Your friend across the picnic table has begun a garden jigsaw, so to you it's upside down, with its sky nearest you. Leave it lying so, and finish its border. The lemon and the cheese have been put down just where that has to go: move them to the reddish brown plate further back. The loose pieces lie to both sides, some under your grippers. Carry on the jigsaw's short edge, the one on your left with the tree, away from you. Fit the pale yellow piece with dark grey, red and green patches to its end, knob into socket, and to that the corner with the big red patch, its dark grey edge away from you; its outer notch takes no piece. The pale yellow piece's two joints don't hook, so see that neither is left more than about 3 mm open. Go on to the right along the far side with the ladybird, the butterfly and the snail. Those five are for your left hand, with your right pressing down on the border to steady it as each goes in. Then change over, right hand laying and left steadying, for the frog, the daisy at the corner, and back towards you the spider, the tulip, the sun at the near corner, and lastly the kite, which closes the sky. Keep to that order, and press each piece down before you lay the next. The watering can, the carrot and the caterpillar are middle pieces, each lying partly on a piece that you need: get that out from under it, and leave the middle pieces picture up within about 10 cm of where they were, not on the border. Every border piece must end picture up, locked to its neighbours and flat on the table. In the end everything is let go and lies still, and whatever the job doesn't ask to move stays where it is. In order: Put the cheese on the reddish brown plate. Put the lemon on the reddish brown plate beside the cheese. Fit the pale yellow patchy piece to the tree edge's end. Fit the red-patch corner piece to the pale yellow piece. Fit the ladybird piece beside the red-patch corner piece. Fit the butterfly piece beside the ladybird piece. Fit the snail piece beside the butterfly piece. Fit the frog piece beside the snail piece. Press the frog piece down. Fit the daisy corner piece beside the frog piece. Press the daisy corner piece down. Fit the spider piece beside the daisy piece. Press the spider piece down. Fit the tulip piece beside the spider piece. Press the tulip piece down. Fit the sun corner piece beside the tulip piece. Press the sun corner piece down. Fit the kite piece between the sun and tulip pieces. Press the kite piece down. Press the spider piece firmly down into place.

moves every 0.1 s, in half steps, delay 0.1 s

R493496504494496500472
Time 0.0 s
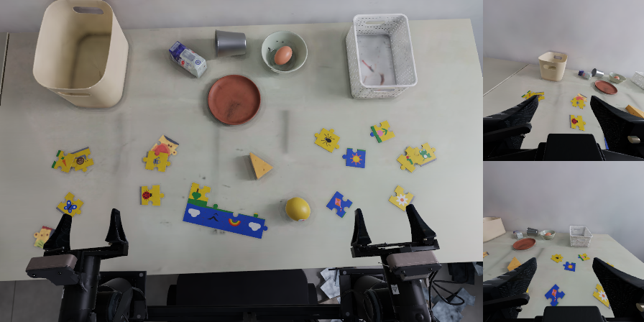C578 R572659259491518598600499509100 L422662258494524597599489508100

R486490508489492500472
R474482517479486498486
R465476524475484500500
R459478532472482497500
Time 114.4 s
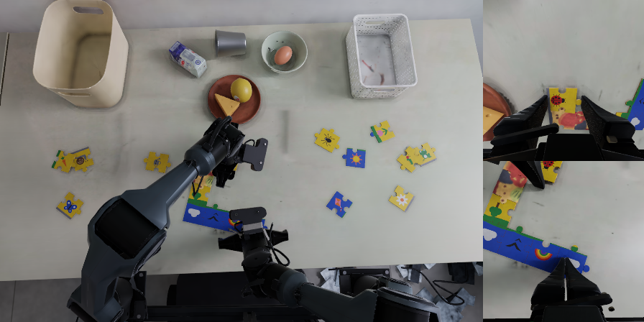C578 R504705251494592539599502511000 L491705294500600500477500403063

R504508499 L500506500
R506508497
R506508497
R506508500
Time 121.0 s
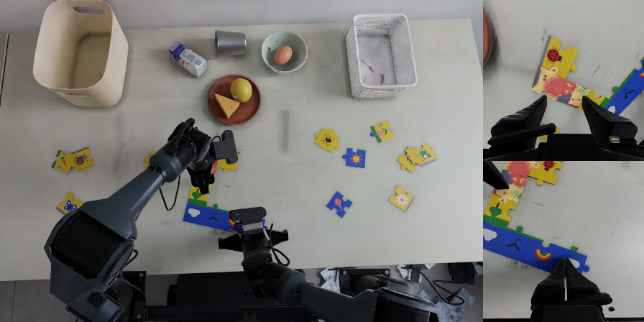C578 R504705251494592539599502512000 L472702288499600498522498402067

R506508497 L438480491504448499500
R506508497 L436482490504448499500
R506508497 L436482490504448499500
R506508500 L435482491504448499500
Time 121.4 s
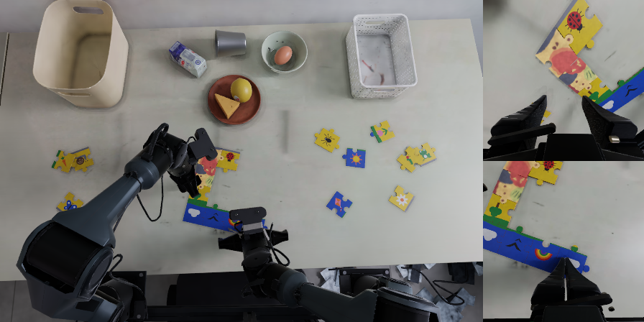C578 R504705251494592539599502512000 L461701285500600497549498413067

R506508500 L435482491504448499500
R506508497 L435484491506448500500
R506508497 L435484488506450500500
R506508497 L434484490506450500500
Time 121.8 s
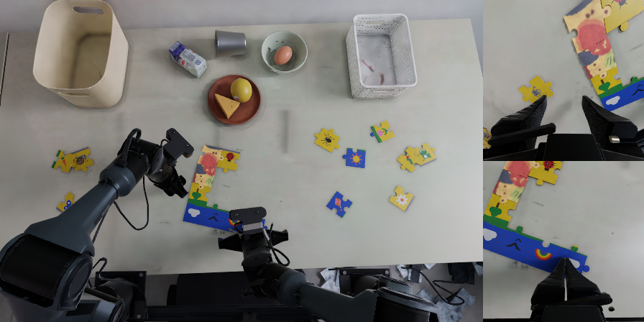C578 R504705251494592539599502512000 L450701282500600497573498431067

R507508499 L432484491506450500500
R507508499 L432484491506450500500
R506508500 L432486491504450501500
R506508497 L431486490504450501500
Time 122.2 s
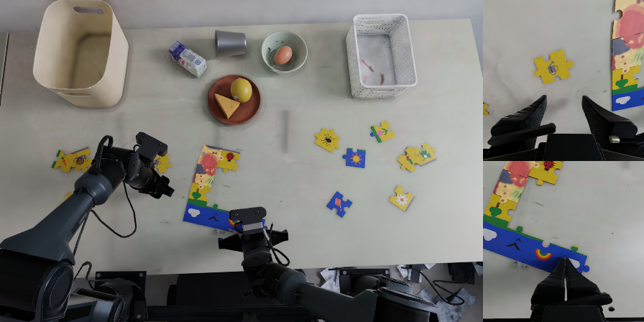C578 R504705251494592539599502512000 L439701278501600498589498455067

R506508497 L431486490504450501500
R506508497 L429486488504450501500
R506508500 L429486488504450501500
R506508500 L428486490504450501500
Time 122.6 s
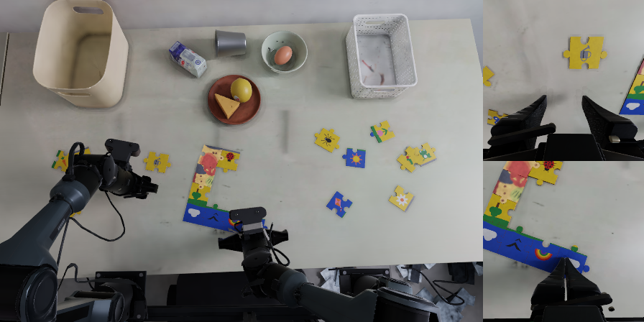C578 R504705251494592539599502512000 L428701275502600498599498483067

R506508497 L428486490504452504500
R506508497 L428486490504452504500
R506508497 L428486487504452504500
R506508500 L428486487503450503500
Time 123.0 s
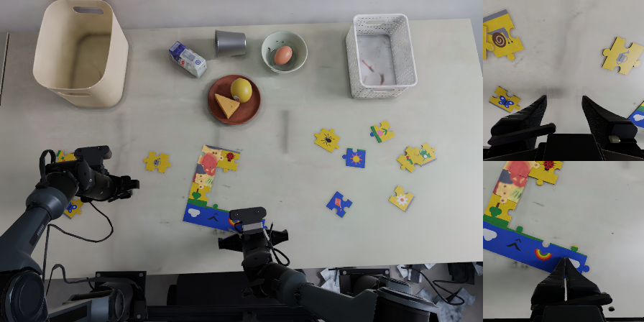C578 R504705251494592539599502512000 L417701272502600498599499512067

R506508500 L427486488503450503500
R506508497 L427486488503450503500
R506508497 L427488485503452503500
R506508497 L427486485503452503500
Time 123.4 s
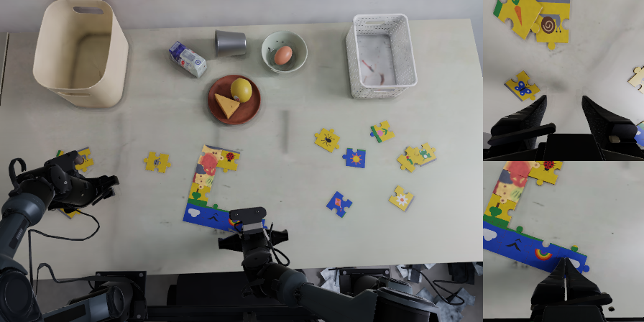C578 R504705251494592539599502512000 L406701269502600499591499541067

R507508499 L428486487504454504500
R506508500 L449486494503468506500
R507508499 L453486498503472506500
R506508497 L455486500503476506500
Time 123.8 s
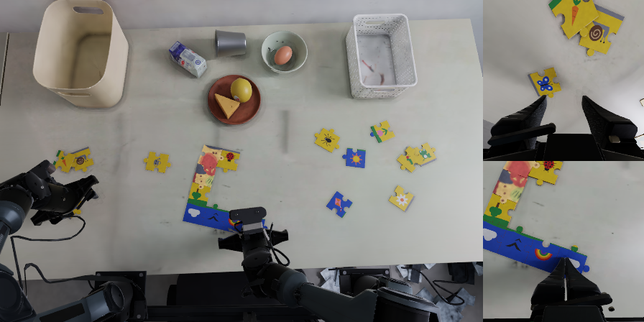C578 R504705251494592539599502512000 L397701266502600499579499561067

R506508497 L455488500503476503500
R507508499 L459490501501478504500
R506508500 L470490504501486504500
R504508499 L476492504501486504500
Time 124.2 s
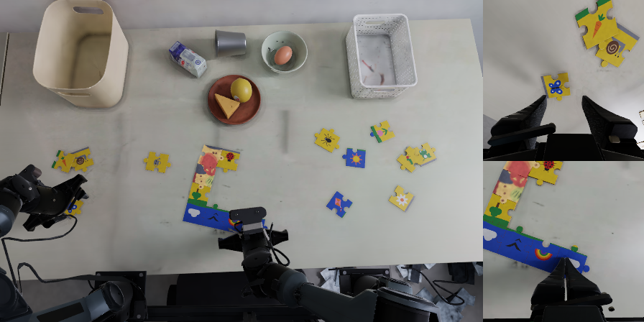C578 R504705251494592539599502512000 L392701264502600500570499571067

R506508497 L476494504501486504500
R506508497 L473496504501482504500
R507508499 L473496504501482504500
R504508499 L473496504501482504500
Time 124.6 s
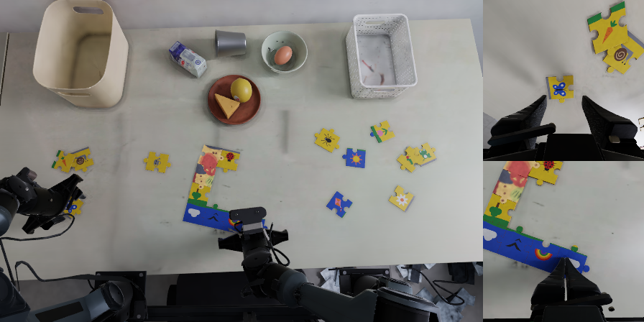C578 R504705251494592539599502512000 L390702264502600499564499577067

R504508499 L475494506501486504500
R504508499 L479490507501492504500
R507508499 L483488508
R507508499 L487488510
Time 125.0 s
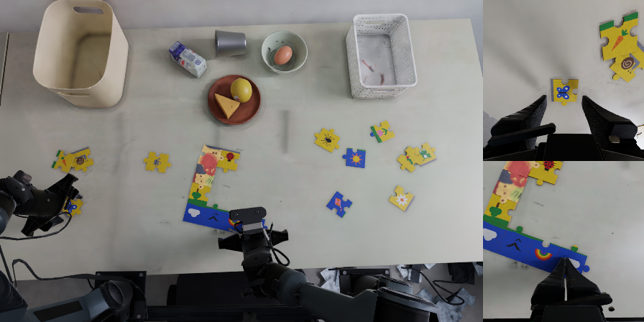C578 R504705251494592539599502512000 L388702263502600499558499581067

R504508499 L489488508
R506508497 L489490506
R507508499 L492492503
R507508499 L496494501
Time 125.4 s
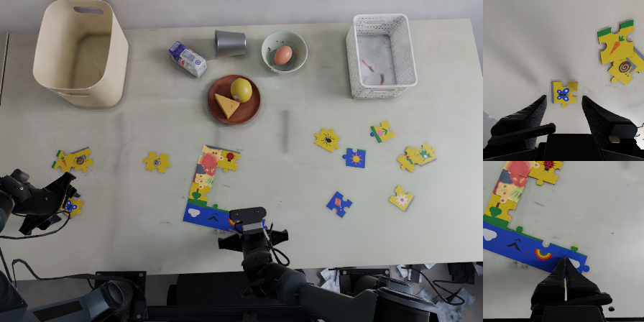C578 R504705251494592539599502512000 L387702264501600500558500582067

R506508500 L499494501
R506508497 L499496501
R506508497
R506508497
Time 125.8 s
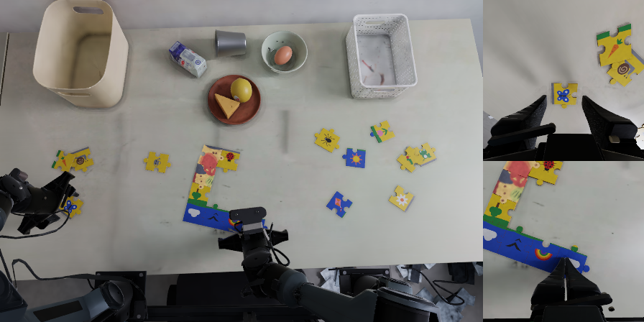C578 R504705251494592539599502512000 L386701265500600500558500582067

R506508500
R506508500
R506508497 L500508500
R506508497 L500518500
R506508497 L500524500
R507508499 L503530497
R506508500 L503530497
R507508499 L503528497
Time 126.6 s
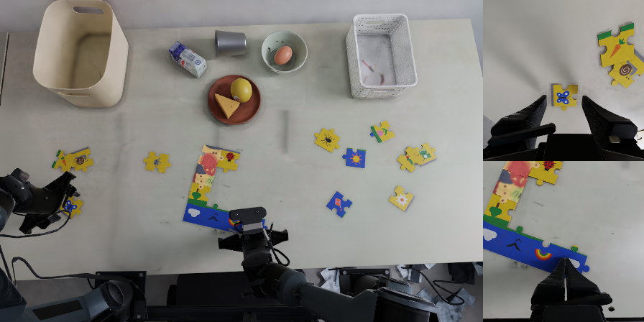C578 R504705251494592539599502512000 L386703265500600500558500582067

R506508497 L503524497
R506508497 L503522494
R507508499 L503518494
R506508500 L504514496
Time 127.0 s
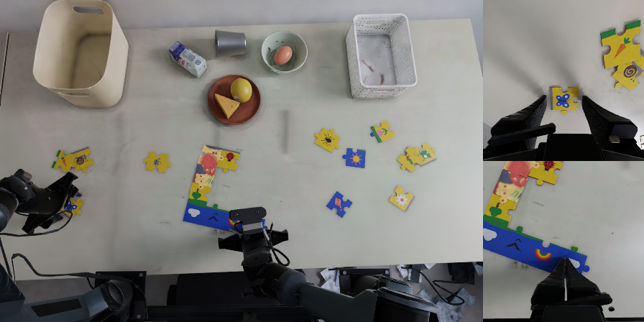C578 R504705251494592539599502512000 L386705265500600500558500582067

R507508499 L504512496
R506508497 L504512496
R506508497 L504512496497500497495
R507508499 L504510496497500497495
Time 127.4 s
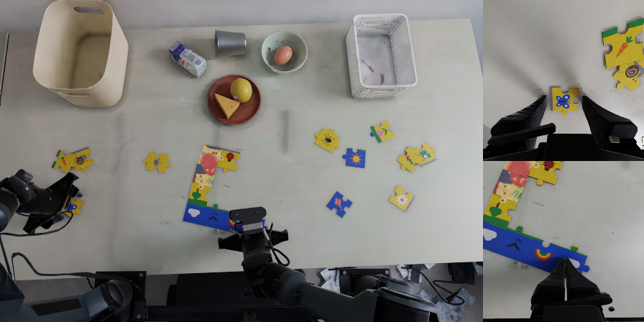C578 R504705251494592539599502512000 L386706265500600500558500582066

R507508499 L503506497499500499495
R507508499 L503504497499500499495
R507508499 L503504497499500499495
R507508499 L501504496499500499495
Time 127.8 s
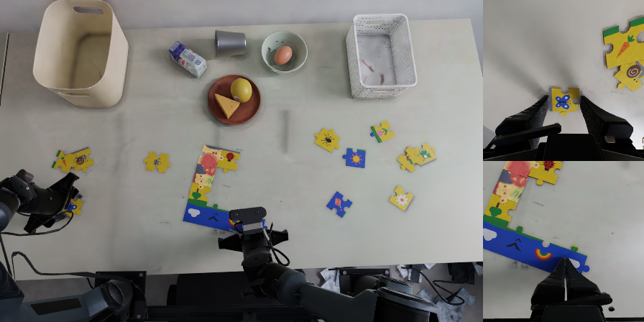C578 R504705251494592539599502512000 L386706265500600500558500582059

R506508497 L501504496499500499495
R506508497 L501504496499500499495
R507508499 L503504497499500499495
R507508499 L503504497499500499495
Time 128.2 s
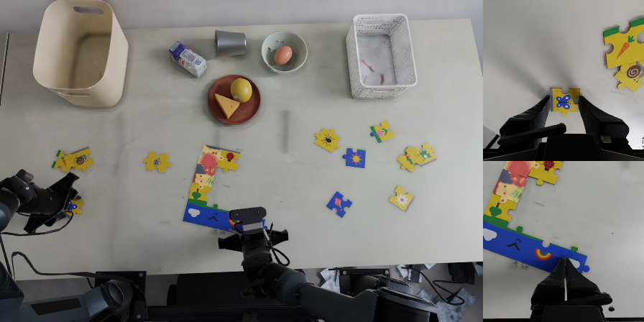C578 R504705251494592539599502512000 L386706265500600500558500582053

R507508499 L503504497499500499495
R507508499 L503502497499500499495
R506508497 L503504497499500499509
R506508497 L503504497
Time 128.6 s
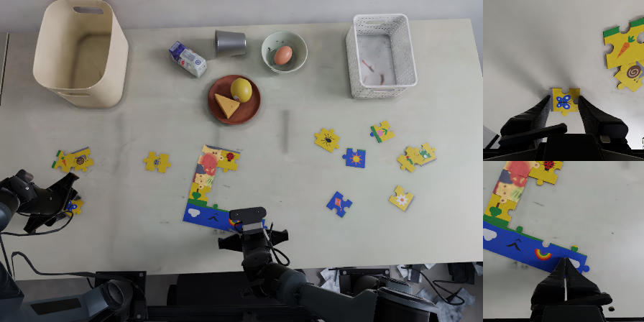C578 R504705251494592539599502512000 L386706265500600500558500582052

R507508499 L503502497
R507508499 L503490497
R507508499 L503476497500500500500
R506508497 L503464497
R506508497 L500452500
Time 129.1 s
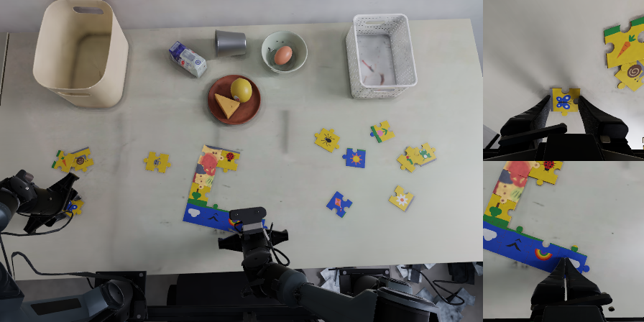C578 R504705251494592539599502512000 L387706264501600499558500582052

R507508499 L497458503
R507508499 L494470508
R506508500 L494478511506500503500
R506508497 L494480511506500503500
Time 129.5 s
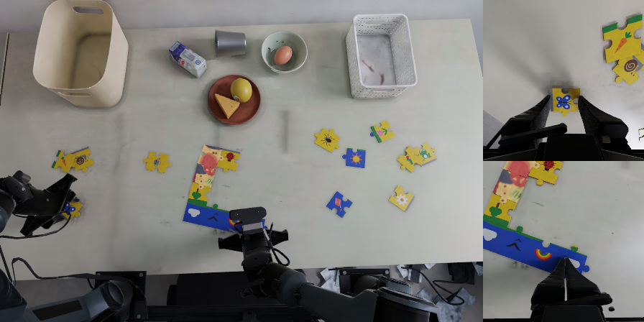C578 R504705251494592539599502512000 L387703263501600498558501582052

R506508497 L494480511506500503500
R506508497 L494480511506500503500
R507508499 L496484510
R507508499 L497492506
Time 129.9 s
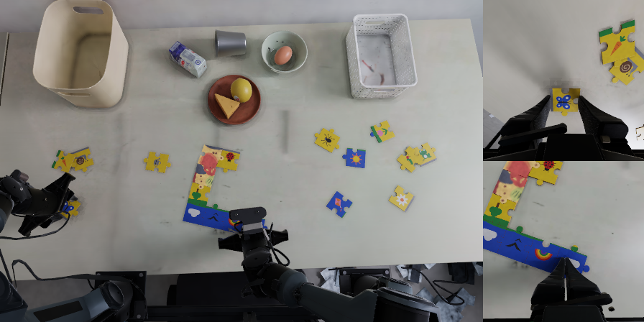C578 R504705251494592539599502512000 L387701264500600500558500582052

R506508497 L500496503
R506508497
R507508499
R506508500
R507508499
R506508497 L516496504500518500500
R506508497 L531490509500534500500
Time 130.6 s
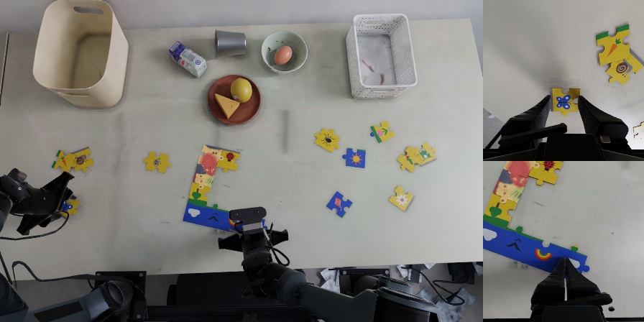C578 R504705251494592539599502512000 L386700264500600501558500581052

R507508499 L552492513499546501500
R507508499 L571498514497550500500
R506508497 L582504512497552500500
R507508499 L583506510497552500500
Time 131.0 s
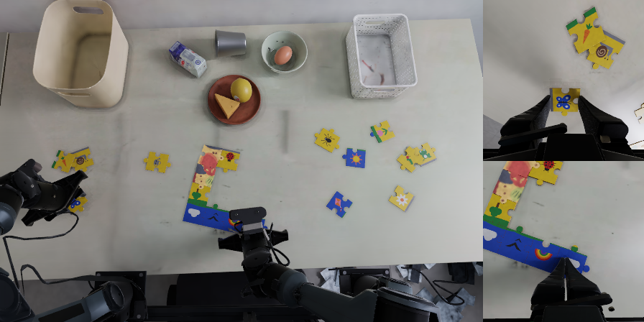C578 R504705251494592539599502512000 L392698267499600502573499568052

R507508499 L583504513497552500500
R507508499 L582504515499550499500
R507508499 L582504515499550499500
R507508499 L582506512499550499500
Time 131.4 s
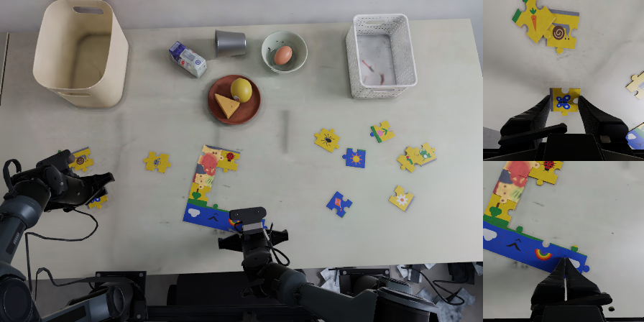C578 R504705251494592539599502512000 L407698271500600501591500540052

R506508497 L582506512499552501500
R506508497 L582506512499552501500
R507508499 L581506513499550501500
R507508499 L578504516499550501500
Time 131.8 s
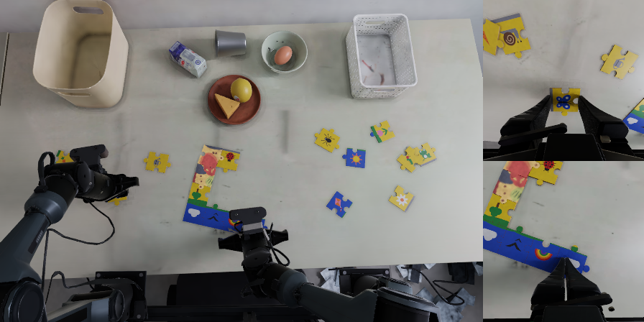C578 R504705251494592539599502512000 L420698273500600501599500512052

R507508499 L579506517497550500500
R506508497 L579506515497550500500
R506508497 L581508513497552500500
R507508499 L579506515497552500500
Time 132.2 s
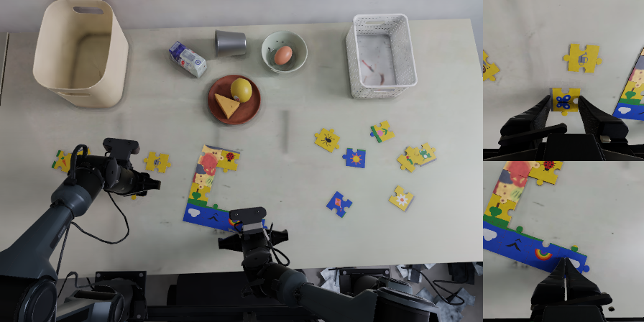C578 R504705251494592539599502512000 L433698277500600502599500484052

R506508500 L579506515497550500500
R506508500 L578506513497550503500
R506508497 L579508512497550503500
R506508497 L579508512497552503500
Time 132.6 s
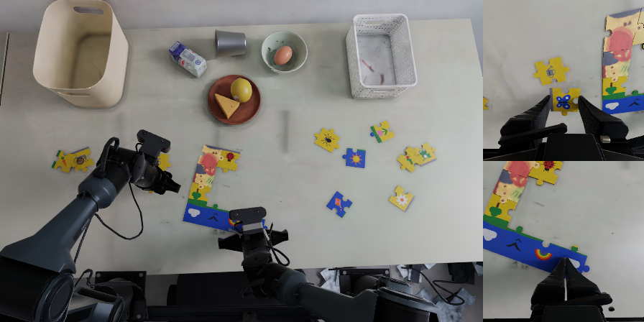C578 R504705251494592539599502512000 L446698280501600502590500456052

R506508497 L578508513497552503500
R506508497 L576506512497552503500
R507508499 L576506512499552501500
R506508500 L576508512499552501500
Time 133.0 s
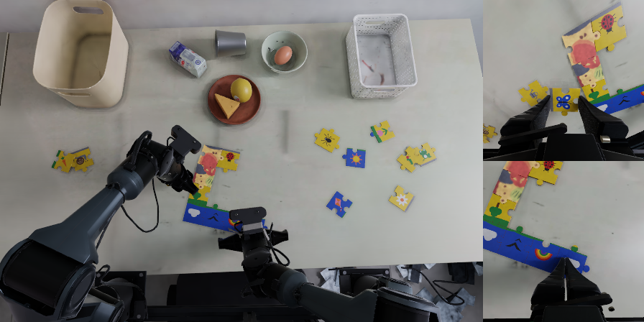C578 R504705251494592539599502512000 L459698284501600502573501432052

R506508500 L576508512497552503500
R506508497 L578508510497550503500
R506508497 L578508510497550503500
R506508497 L578508510497550503500
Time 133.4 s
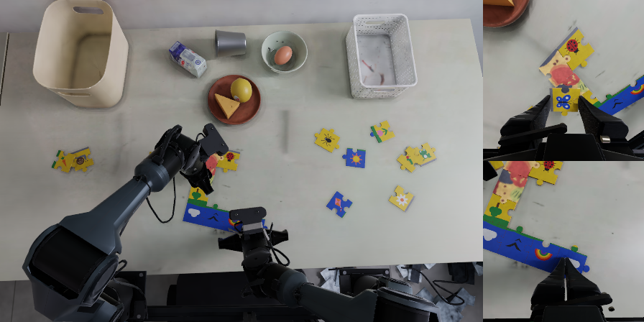C578 R504705251494592539599502512000 L472698287501600502551501414052

R507508499 L578508510497552503500
R507508499 L578508510497552503500
R507508499 L576506509497552503500
R506508497 L576506509497552503500
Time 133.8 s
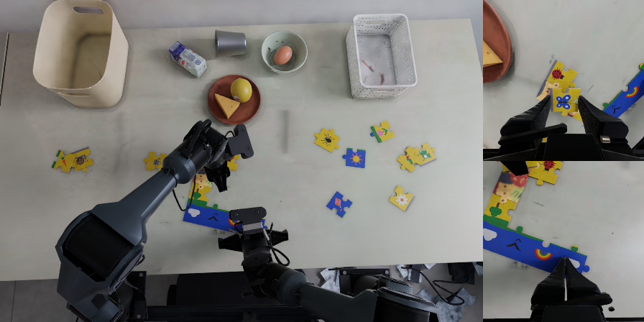C578 R504705251494592539599502512000 L485698291501600502524501403052

R506508497 L571510509497548503500
R507508499 L562516506497542503500
R506508500 L551518503497536503500
R506508497 L531516497497522503500
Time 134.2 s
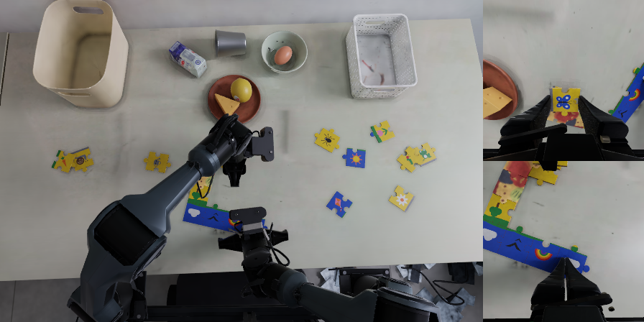C578 R504705251494592539599502512000 L496698294501600501499501400052

R506508497 L524516496497522503500
R506508497 L523516497500524503500
R507508499 L524518499500526503500
R507508499 L523518497499524501500
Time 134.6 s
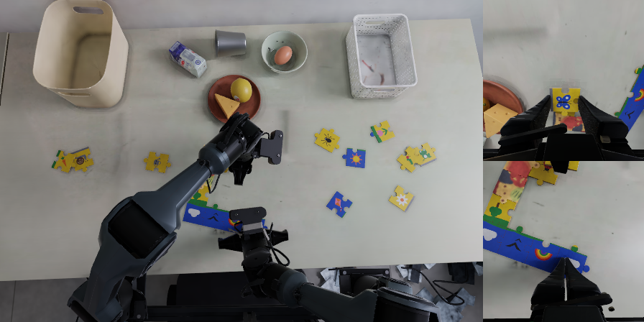C578 R504705251494592539599502512000 L500700295501600501486501401052

R507508499 L516516496497516503500
R506508497 L509516492497510503500
R506508497 L506518489
R507508499 L506518489
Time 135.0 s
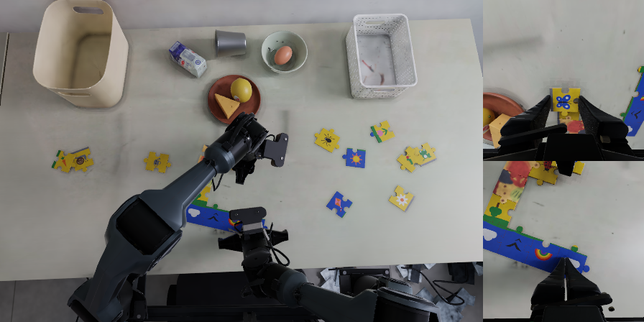C578 R504705251494592539599502512000 L502701295501600501478501402052

R507508499 L504520487
R506508497 L503520489
R506508497 L503520489
R507508499 L503520489
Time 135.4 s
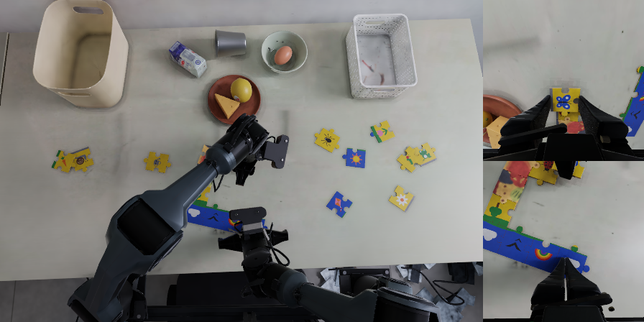C578 R504705251494592539599502512000 L503701295501600500477500403052

R507508499 L504520490
R507508499 L503518492
R507508499 L503518492
R507508499 L503516492
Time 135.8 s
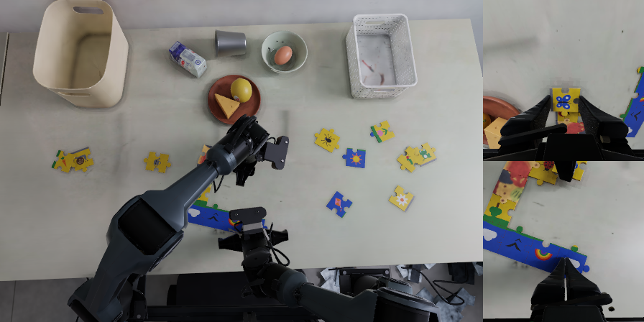C578 R504705251494592539599502512000 L503702294501600500477500403052

R506508497 L503516492
R506508497 L503512494
R507508499 L501508496
R507508499
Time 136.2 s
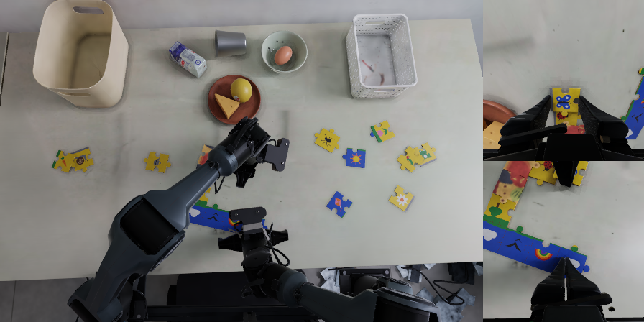C578 R504705251494592539599502512000 L503704293500600500476500403052

R507508499
R506508497
R506508497
R507508499
R507508499
R506508497
R506508497 L501500499
R507508499 L503502497
R507508499 L503504497
R507508499 L503504497
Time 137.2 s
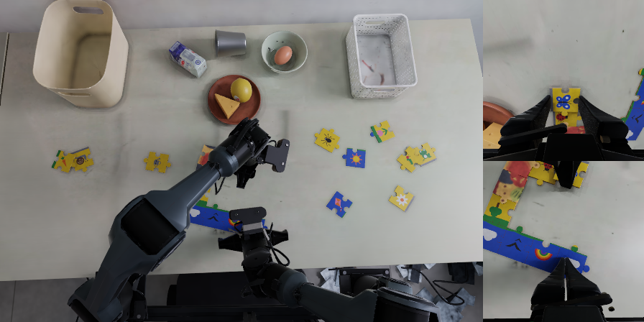C578 R504705251494592539599502512000 L503704293500600500476500403052

R506508497 L501504496
R506508497 L501506496
R507508499 L500506497
R507508499 L501504499
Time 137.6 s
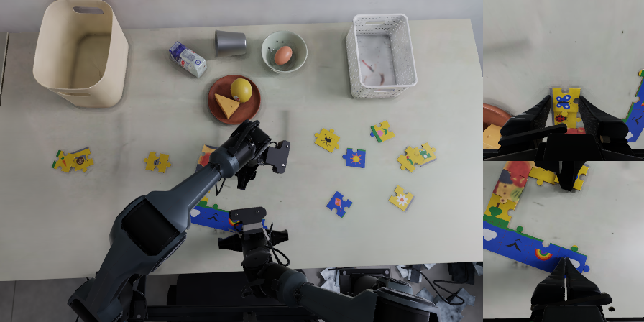C578 R504705251494592539599502512000 L504705292500600500476500403052

R504508499 L500504500
R507508499 L500506500
R507508499 L500508500
R507508499 L500508500
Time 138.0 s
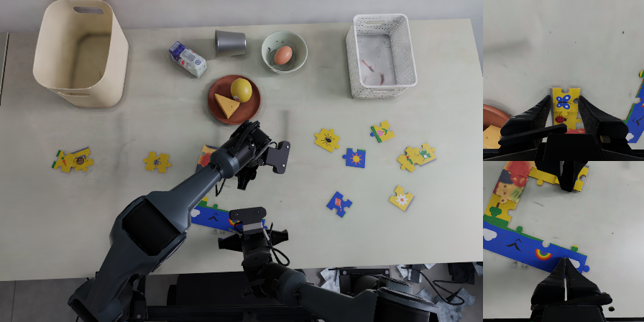C578 R504705251494592539599502512000 L504705292500600500476500403052

R506508497 L500506500
R506508497
R507508499
R507508499
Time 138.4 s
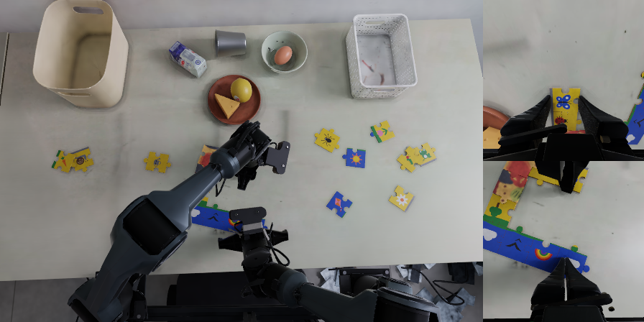C578 R504705251494592539599502512000 L504706292500600500476500403052

R507508499
R506508497
R506508497
R507508499
R507508499
R507508499
R507508499
R507508499
R506508497
R506508497 L500500500500500500490
R507508499 L500498500
R507508499 L500498500500500500510
R507508499 L500498500500500500510
R506508497 L500498500500500500506
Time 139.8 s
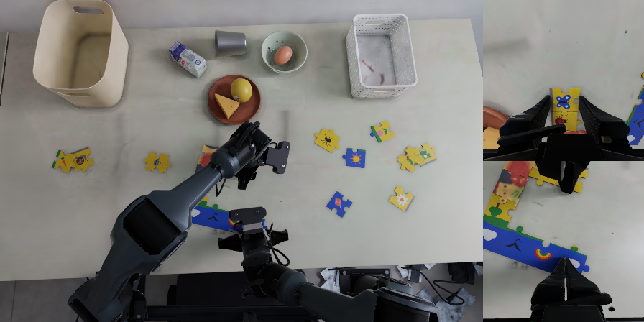C578 R504705251494592539599502512000 L504706292500600500476500403057

R507508499
R507508499
R507508499
R506508497 L500478500
R506508497 L500456500
R507508499 L493460501
R506508500 L487470504
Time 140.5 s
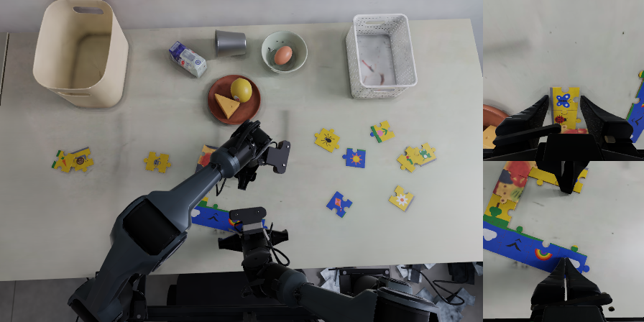C578 R504705251494592539599502512000 L504704292500600499476499403060

R507508499 L489488506501500499460
R506508497 L490502501500502500460
R506508497 L492510503500500500471
R507508499 L493512504501500499491
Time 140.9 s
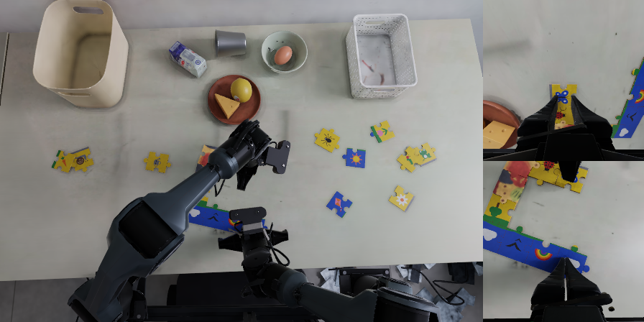C578 R504705251494592539599502512000 L503703291500600499476499403022

R507508499 L496510504
R507508499 L497506506
R506508497 L497502506
R507508499 L497500506
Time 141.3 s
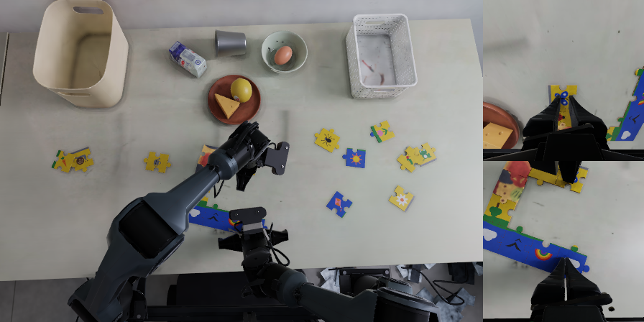C578 R504705251494592539599502512000 L503704291500600500476500403017

R507508499 L496500504
R507508499 L496500504
R506508497 L496506504
R506508497 L497512503
R507508499 L497516500
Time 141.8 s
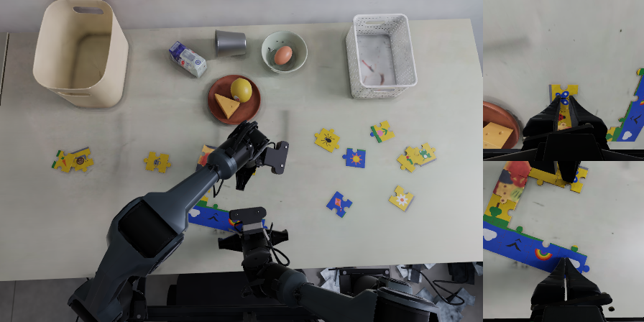C578 R504705251494592539599502512000 L503704292501600500476500403017

R507508499 L496518499
R507508499 L496514499
R507508499 L497510497
R507508499 L497510497
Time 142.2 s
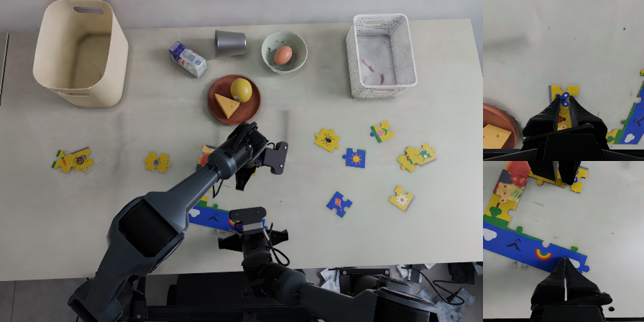C578 R504705251494592539599502512000 L503706292501600500476500403017

R506508497 L497510497
R506508497 L496510499
R507508499 L496510499
R507508499 L497510497
R507508499 L497508497
R507508499 L497508497
